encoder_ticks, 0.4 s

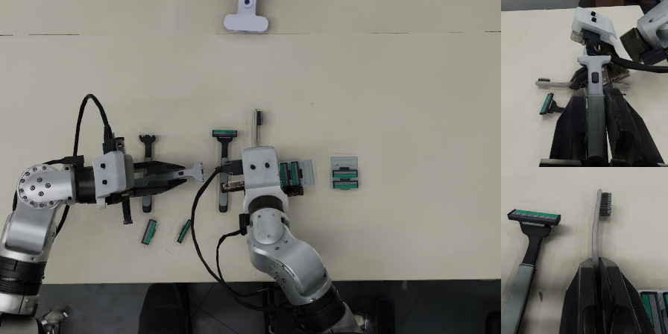R joints -21 -1 23 -15 26 54 -38, 334 -42 18, 81 8 -58, 12 -99 3, 5. L joints -31 46 -16 7 -32 5 -69, 288 71 117, 11 -96 -24, -99 -11 -4, 12. Camera 159 -31 852, 19 0 -98, -2 -100 0
1813,2032,2315,1877,2341,2660,1617,5,1699,2566,1871,2123,1681,2101,1263,12

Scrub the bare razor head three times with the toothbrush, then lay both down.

1820,1879,2496,1771,2195,2581,1606,0,1412,2653,1699,1886,1777,2537,1366,0
